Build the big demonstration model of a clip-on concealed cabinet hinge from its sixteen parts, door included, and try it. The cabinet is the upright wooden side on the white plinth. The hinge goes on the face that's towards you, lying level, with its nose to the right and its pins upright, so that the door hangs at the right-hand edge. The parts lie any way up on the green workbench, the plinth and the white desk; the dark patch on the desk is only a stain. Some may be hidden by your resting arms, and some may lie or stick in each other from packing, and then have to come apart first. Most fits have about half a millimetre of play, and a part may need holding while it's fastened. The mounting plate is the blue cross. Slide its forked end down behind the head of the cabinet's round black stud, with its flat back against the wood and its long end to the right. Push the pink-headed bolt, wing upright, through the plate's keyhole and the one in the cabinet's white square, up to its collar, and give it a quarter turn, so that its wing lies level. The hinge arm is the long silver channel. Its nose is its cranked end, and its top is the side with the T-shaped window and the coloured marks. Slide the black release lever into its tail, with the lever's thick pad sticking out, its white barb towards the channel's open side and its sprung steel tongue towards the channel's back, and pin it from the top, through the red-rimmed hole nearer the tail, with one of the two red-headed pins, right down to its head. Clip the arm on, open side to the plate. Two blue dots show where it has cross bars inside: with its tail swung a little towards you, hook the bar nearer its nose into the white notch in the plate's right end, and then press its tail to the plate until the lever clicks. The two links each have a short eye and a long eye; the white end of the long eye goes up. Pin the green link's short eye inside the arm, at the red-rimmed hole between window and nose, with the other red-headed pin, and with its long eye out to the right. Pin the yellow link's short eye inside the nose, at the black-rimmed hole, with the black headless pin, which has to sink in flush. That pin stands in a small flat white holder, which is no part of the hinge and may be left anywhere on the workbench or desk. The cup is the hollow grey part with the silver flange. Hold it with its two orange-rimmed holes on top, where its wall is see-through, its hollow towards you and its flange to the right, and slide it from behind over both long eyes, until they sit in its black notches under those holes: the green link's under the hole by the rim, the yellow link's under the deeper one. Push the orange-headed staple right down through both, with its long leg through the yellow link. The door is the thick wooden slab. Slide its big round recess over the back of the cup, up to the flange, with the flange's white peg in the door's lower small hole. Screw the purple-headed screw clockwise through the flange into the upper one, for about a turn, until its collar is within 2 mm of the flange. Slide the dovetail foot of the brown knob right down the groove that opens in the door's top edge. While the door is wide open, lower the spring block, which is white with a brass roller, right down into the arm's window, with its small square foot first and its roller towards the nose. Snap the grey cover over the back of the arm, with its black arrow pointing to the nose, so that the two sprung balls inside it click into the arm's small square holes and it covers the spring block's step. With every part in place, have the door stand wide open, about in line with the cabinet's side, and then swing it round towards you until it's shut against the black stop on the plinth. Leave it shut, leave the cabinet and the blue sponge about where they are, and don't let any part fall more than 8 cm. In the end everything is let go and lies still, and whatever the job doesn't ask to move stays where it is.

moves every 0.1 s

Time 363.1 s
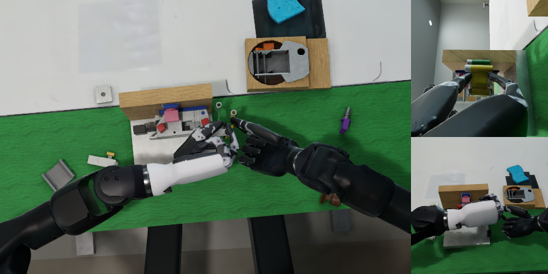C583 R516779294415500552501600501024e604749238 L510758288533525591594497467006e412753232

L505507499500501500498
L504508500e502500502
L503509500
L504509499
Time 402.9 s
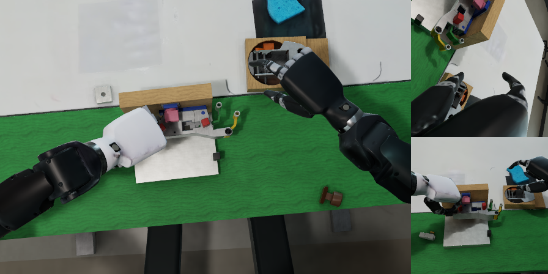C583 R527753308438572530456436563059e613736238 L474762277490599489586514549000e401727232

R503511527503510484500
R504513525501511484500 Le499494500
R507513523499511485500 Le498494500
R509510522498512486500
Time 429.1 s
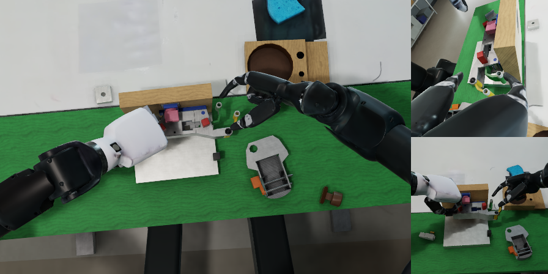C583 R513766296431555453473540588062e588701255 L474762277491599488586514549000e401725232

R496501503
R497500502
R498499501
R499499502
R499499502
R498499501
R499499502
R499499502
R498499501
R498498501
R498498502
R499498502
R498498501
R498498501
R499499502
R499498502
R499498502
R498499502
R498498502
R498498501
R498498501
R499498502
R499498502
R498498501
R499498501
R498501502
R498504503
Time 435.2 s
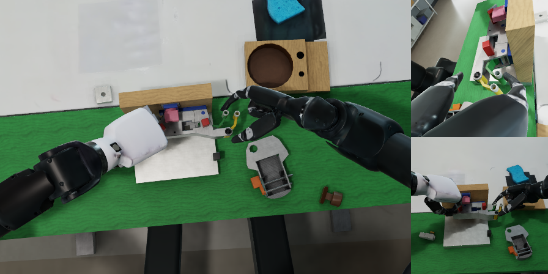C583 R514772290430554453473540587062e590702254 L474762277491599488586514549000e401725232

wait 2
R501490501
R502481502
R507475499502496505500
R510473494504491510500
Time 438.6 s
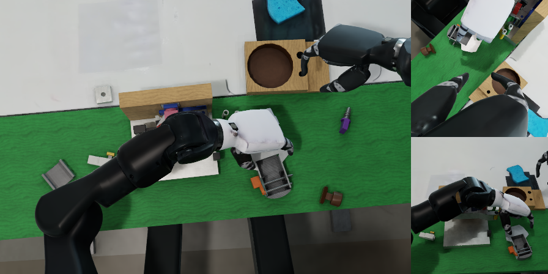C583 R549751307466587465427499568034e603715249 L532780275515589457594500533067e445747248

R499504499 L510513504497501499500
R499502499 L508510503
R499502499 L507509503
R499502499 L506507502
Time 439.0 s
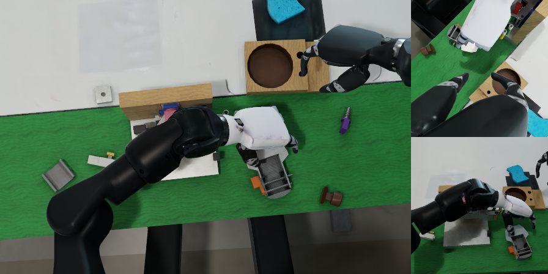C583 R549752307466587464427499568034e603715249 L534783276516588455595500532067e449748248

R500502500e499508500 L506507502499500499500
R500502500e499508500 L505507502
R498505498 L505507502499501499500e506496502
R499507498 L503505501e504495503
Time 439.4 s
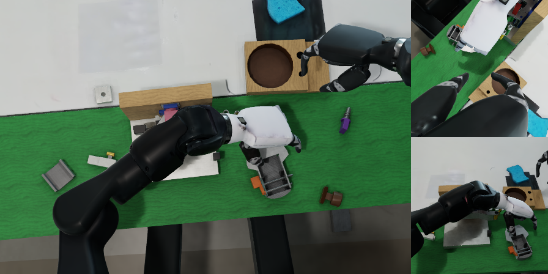C583 R549751307465587465427499568034e603717249 L536786277516587454595499532067e451749248

R499504499 L501503501
R499503499
R499502499
R499502500
R499502500
R499502499
R499502499
R499502499
R499502499
hold
hold
R500502500
R500502500
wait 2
R499502499
hold
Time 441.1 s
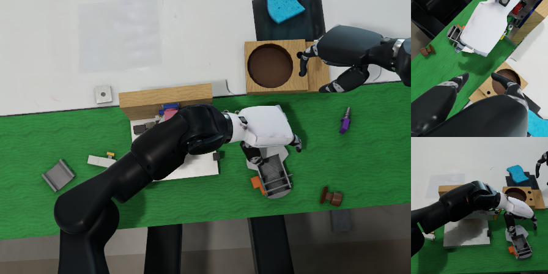C583 R549752307465587464427499568034e603717249 L536786277516587454595499531067e451748249

hold
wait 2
L495504490
L491508482
L490510480
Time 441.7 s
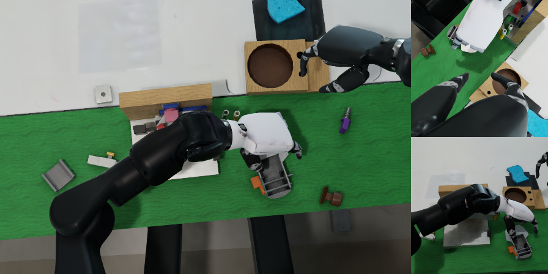C583 R549752307465587464427499569034e603717249 L536787273517587454595498530067e449749248

L492514488
L496515493
L498511497
L499510497
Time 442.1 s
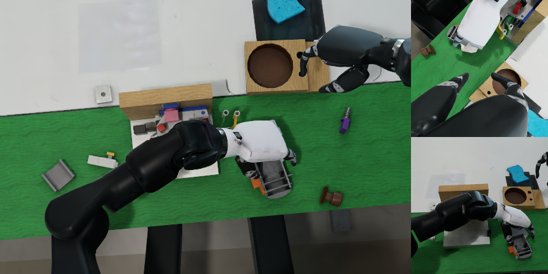C583 R549752307465587464427500569034e603717249 L534791271517587454595498531067e446752246

L500510497e500499500
L500511496e500499501
L498508498
L499505500
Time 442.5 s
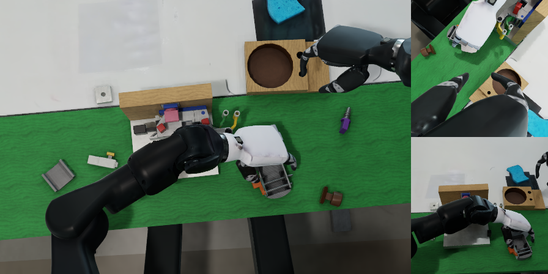C583 R549752307465587464427500569034e603717249 L535794269516587453595498530068e446753246

L499506500
L499508499
L499509499
L499507499
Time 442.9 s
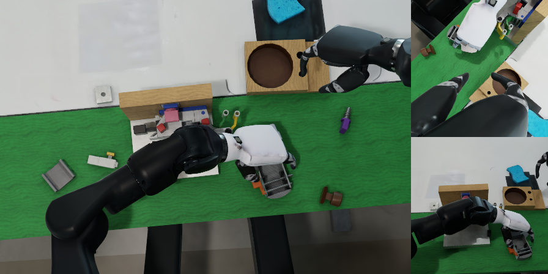C583 R549752307465587464427500569034e603717249 L535795270517587454595498531068e446753246

L499505500
L499505499
L498505500
L498504499e500498501
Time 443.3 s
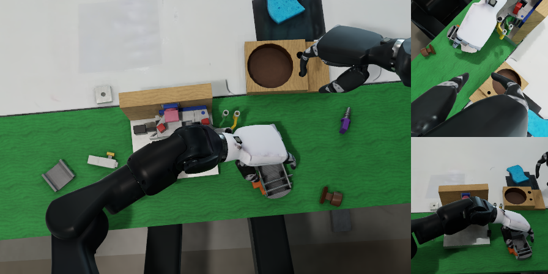C583 R549752307465587464427500569034e603717249 L535795270517587454595497531068e446753246

L499505499
L498505500
L498505499
L497506499
L497507499
L497507499
L497507499
L497507499
L497507499
L497507499
L497507499
L497507499
L497507499
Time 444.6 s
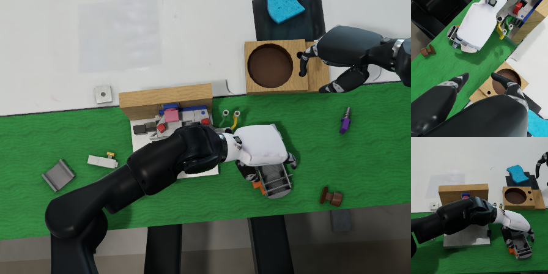C583 R549752307465587464427500569034e603717249 L535795270518587454595497531068e446752246

L497507499499500502460
L497507499499500502460
L497507499499500502460
L497506499500499502460
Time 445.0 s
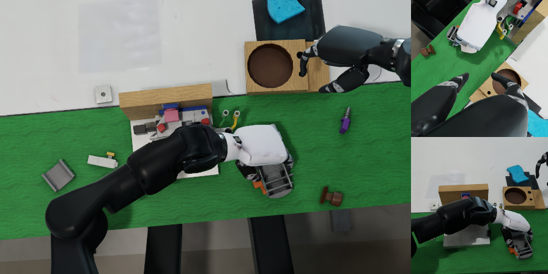C583 R549752307465587464427500569034e603717249 L535795269518587454595497530053e446752246

L497506499500499502460
L497506499500500502460
L497506499
L497506499
L497506499
L497506499
L497506499
L497506499
L497506500
L497505499
L499492499500500501490
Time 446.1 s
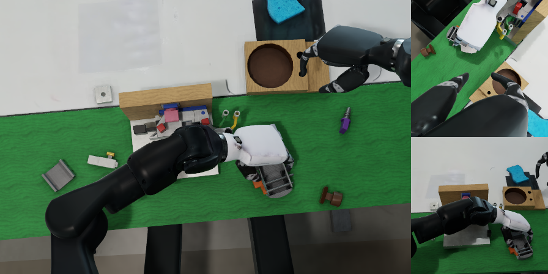C583 R549752307465587464427500569034e603717249 L535795269517587454595498531053e446752246

L500479498
L501474494502503501490
L504471493506506501490
L506473491510509504490
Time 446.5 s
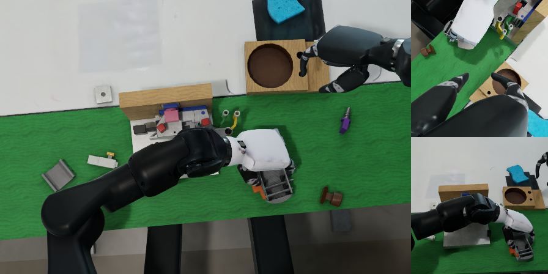C583 R549752307465587464427500569034e603717249 L535790266510589456597502526053e445748248

L506477488513512506490
L505482487514513507490
L504485486515513507490
L503486487515513507490
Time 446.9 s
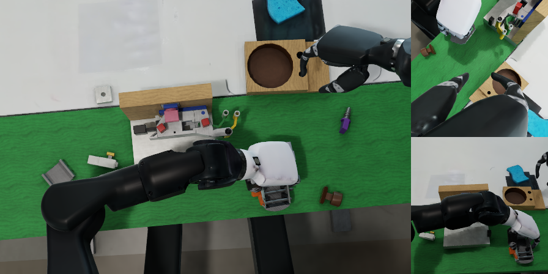C583 R549752307465587464427500569034e603717249 L535786262494596472599510512053e447741251

L503486487515513507490
L502488490515512507490e509473508
L502489491516512507490e510473508
L501490493516513507490
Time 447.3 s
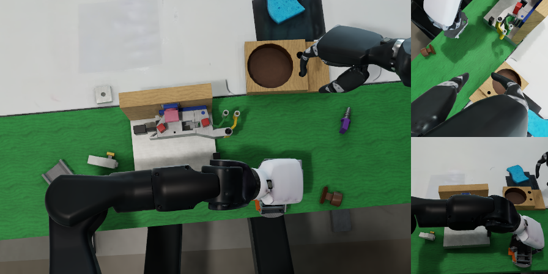C583 R549752307465587464427500569034e603717249 L534784258480598494598520499053e450733253

L501489494516513506490
L501490495516513506490
L501491496516513506490
L502492498516513506490
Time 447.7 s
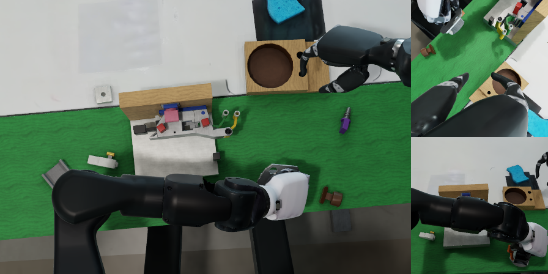C583 R549752307465587464427500569033e603717249 L533783257472594519595531489053e454726255

L502493498516513506490
L502493500515513505490
L502493501515513505490
L502493504515513505490e512476501
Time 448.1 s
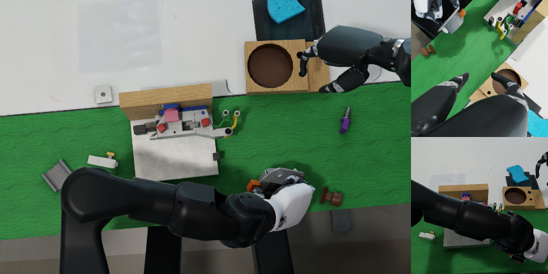C583 R549752307465587464427500569033e603717249 L533782258469585542589542481053e458721255

L503494504515513505490e514474501
L504493506516514505490
L505493507515514505490
L504495507514515506490
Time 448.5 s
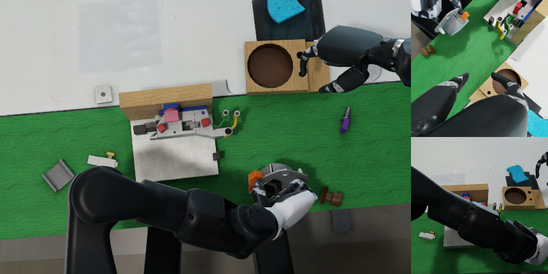C583 R549752307465587464427500569033e603717249 L533782262472571564581554476053e463714255

L504496508514515506490e515475498
L505496509513514506490e518471497
L505494512514514506490
L505494514514515507490
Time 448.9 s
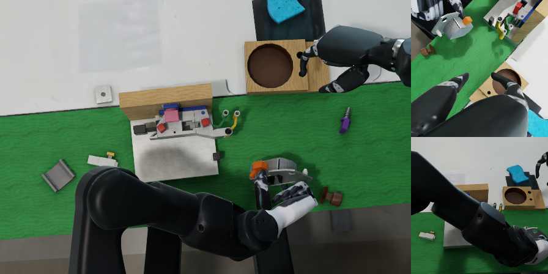C583 R549752307465587464427500569033e603717249 L534781266481556581571565472053e469706255

L504496514513514508490e519476494
L503497516512514508490e522473492
L504494518513514509490
L503493520513513509490
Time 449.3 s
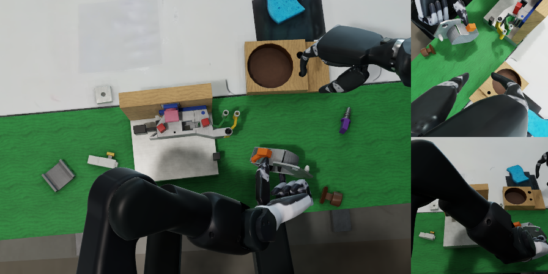C583 R549752307465587464427500569033e603717249 L534782272491540591556578472053e475699252

L502495520513513510490
L501496520511513511490e525478488
L500495521511513511490e529475485
L501490524513513512490
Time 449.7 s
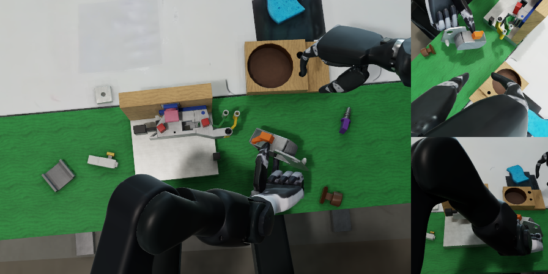C583 R549752307465587464427500569033e603717249 L533782279503526597539589475053e483694249

L500489525513512512490
L499490525512511513490
L497491526511510514490e523489487
L497488527511509514490e524490486
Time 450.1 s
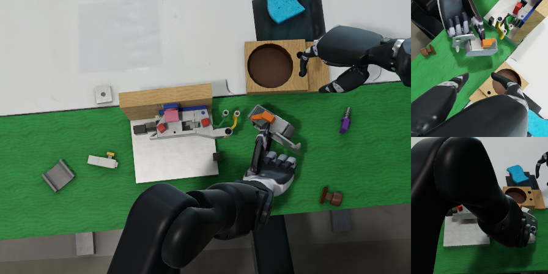C583 R549752307465587464427500569033e603717249 L531780289514513598518597485053e490690245

L499485525512509513490
L501488517508506508490
L499491514506504507490
L498492512506504507490
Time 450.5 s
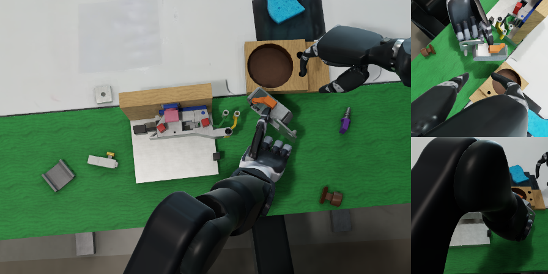C583 R549752307465587464427500569033e603717249 L530777296521505598505600494053e494689243

L498492512506504507490
L499493510505503506490
L500494507503502504490
L499497503
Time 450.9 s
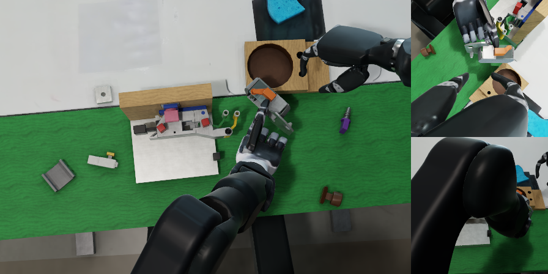C583 R549752307465587464427500569033e603717249 L529776300524501597497600499053e496689242

L497499501
L495501500
L494502500
L496501500
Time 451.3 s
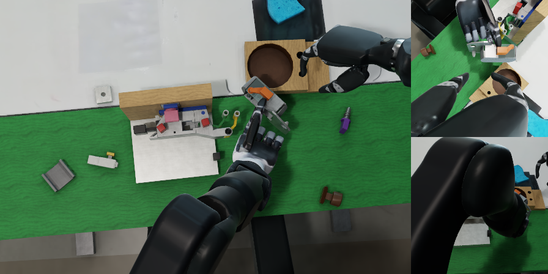C583 R549752307465587464427500569033e603717249 L527776300524501597496600500053e496689242

L498500499
Le494501503
L502499499e495501503
hold
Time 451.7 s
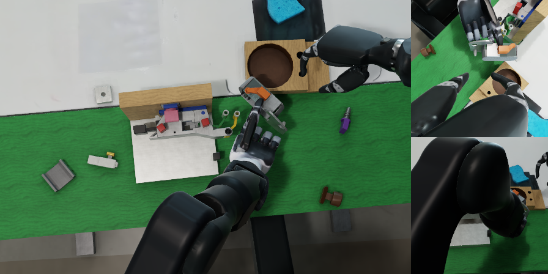C583 R549752307465587464427500569033e603717249 L526776300524501597496600500053e494689243

L502499499
L502498499
L502498499
hold
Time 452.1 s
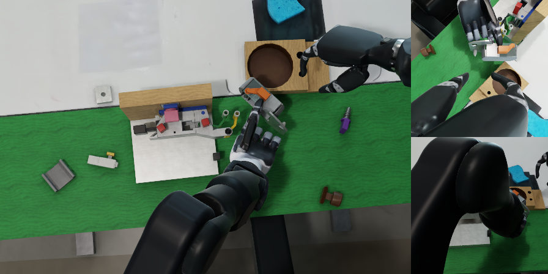C583 R549752307465587464427500569033e603717249 L526776300524501597496600500053e494689243

hold
hold
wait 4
R486505501
R474511501
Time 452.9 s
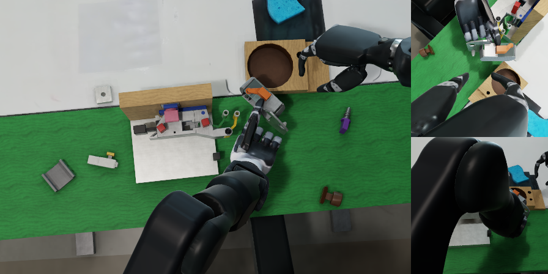C583 R547753307465587465428500569033e602717249 L526776300524501597497600500053e494689243

R472512500499498501500
R473510499
R476508501
R479507501
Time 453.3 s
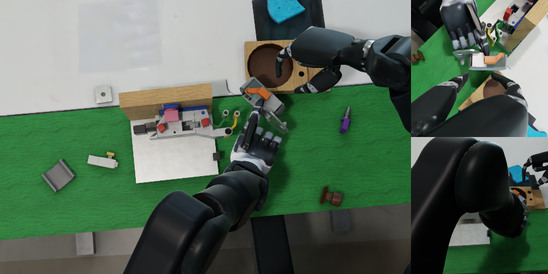C583 R538756307465586463427500568033e597720252 L526776300524501597497600500053e494689243

R482505501
R485504501e490510503
R489503501e492510502
R492507498
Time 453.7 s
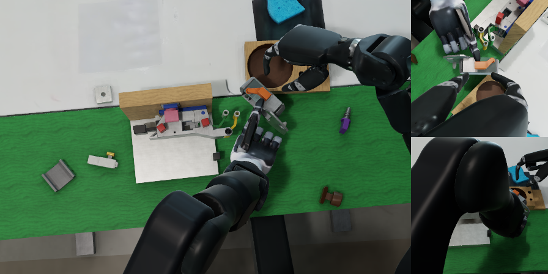C583 R533757308465586464427499568033e594722253 L526776300524501597497600500053e494689243

R496511496
R497509497
R498508498
R499507498
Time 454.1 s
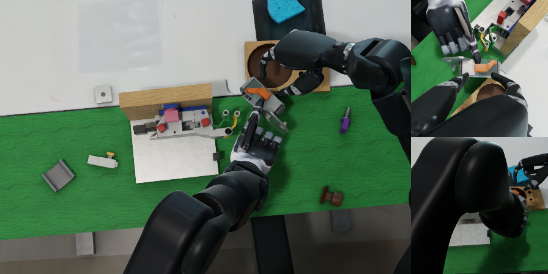C583 R532760307465586463426499568033e594724253 L526776300524501597497600500053e494689243

R499504499
R500502500
hold
hold
R499503499
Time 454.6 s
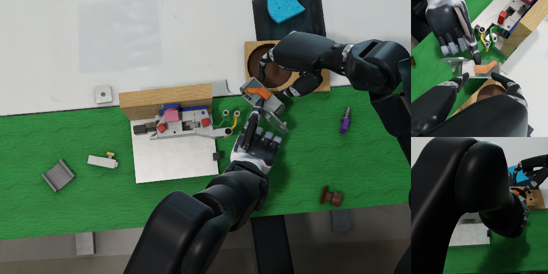C583 R532761307465586463426500568033e594725252 L526776300524501597497600500053e494689243

R498506498
R498506498
R499506498
R498507498
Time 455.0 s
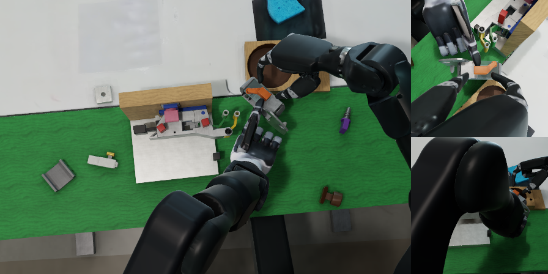C583 R531763306465586463427499568033e594726252 L526776300524501597497600500053e494689243

R498506498
R498506498
R497507497
R498506498e500510498
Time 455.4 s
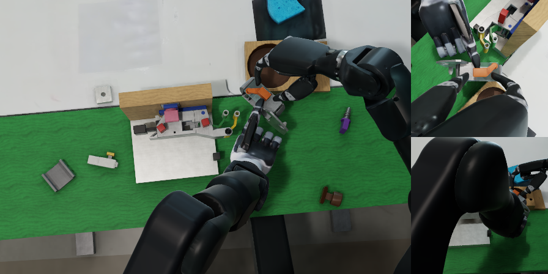C583 R530765305465586463427499568033e594727252 L526776300524501597497600500053e494689243

R498506497e499511498
R497509495
R498509495
R499505498
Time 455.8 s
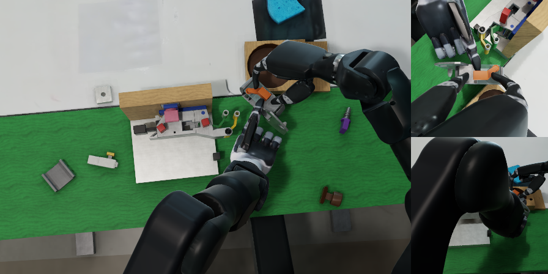C583 R530767304465586463426500568033e594730251 L526776300524501597497600500053e494689243

hold
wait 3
R499499501
R499498502
R499498502
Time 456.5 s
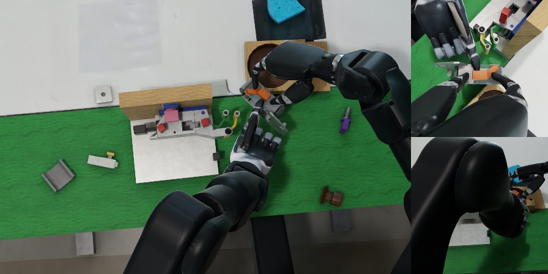C583 R529767304465586463427500568033e594730251 L526776300524501597497600500053e494689243

R499498501
hold
hold
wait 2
R500499500500500501466
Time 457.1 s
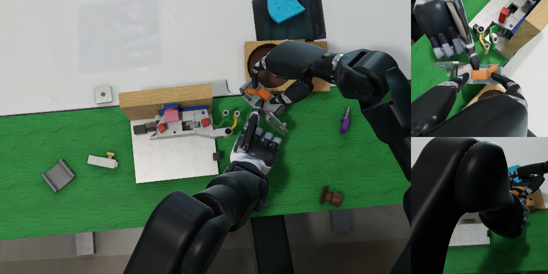C583 R529767305465586463427500568028e594730251 L526776300524501597497600500053e494689243

R500499500500500500466
R500500500500500500483
R500500500500500500483
R500500500500500500483
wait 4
R500493500
R500487500
R501482501
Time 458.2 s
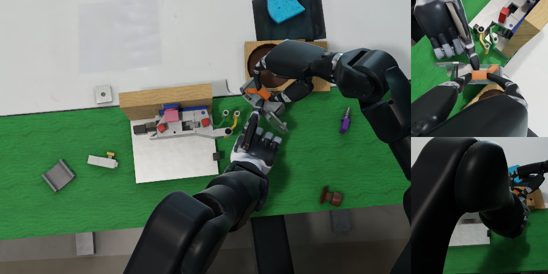C583 R530766305466586462427502569022e593729252 L527776300525501597497600500053e494689243

R499477500
R498474500 L500502500
R496471499501499503490 L498504499
R494468498501498504490 L496506497
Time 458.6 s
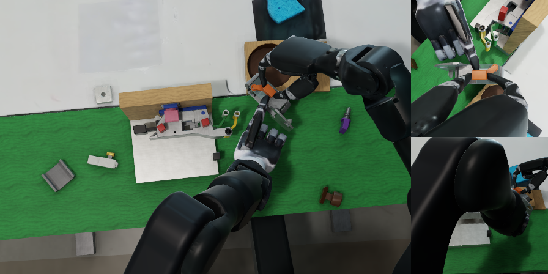C583 R532763306468587462429505571022e594727252 L529773301526497597499600503053e494688243

R493465497501497504490 L495508497
R491462497502497505490 L493510496498499502490
R489459497502497506490 L491512496497499503490
R488457496502496506490 L489514495496498503490
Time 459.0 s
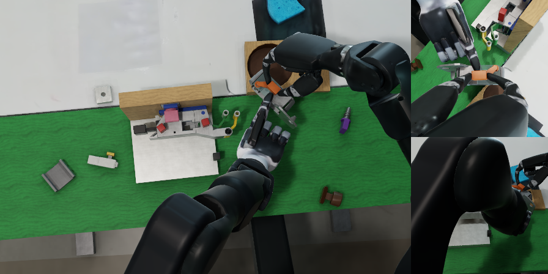C583 R533759306469587462431507572022e594723252 L530770302527494596501600506053e494688242

R488455496503495506490 L488517494495497503490
R486459495503495507490 L487519494495497503490
R485463495503495508490 L485521493494497504490
R487470495503495506490 L486521492494498504490
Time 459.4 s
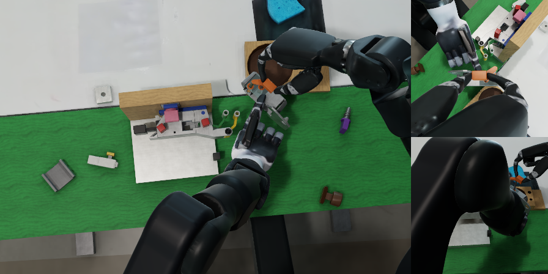C583 R529748305465586462427501569022e594720253 L527774301525498597497600503053e494689243

R498492500 L497508495
L500503497
L500502498
L500503498
L500503498
L500503497
L500502498
L500502498
L500503498
L500503497
L500503497
L500503498
L500502498
L500502498
L500503498
L501503498
L501503497
L500503498
L500502498
L500502498
L500503498
L500503498
L496503495502500497490
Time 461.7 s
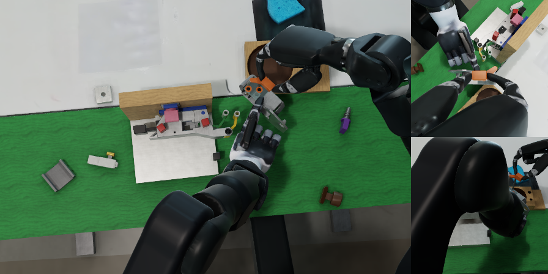C583 R529747305465586463427500568022e594719253 L526775301525498597497600503053e494689243

L494503493505500494490
L492506490505500494490
L492507493502500497490
L493506494501500497490
